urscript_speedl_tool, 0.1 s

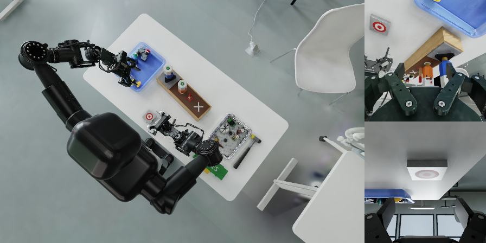R -172 1249 250, -62 58 53, -65 0 -76, 84. L -235 1109 439, 57 81 -9, 17 0 99, 78. Camera 1316, 0 98 18, 100 0 0

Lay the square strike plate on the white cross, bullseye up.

speedl(in_tool([0.039, -0.007, 0.069, 0.00, 0.00, 0.00]), a=5) # right
rq_move(7) # right
speedl(in_tool([0.000, 0.000, 0.000, 0.00, 0.00, 0.00]), a=5) # left
rq_move(25) # left
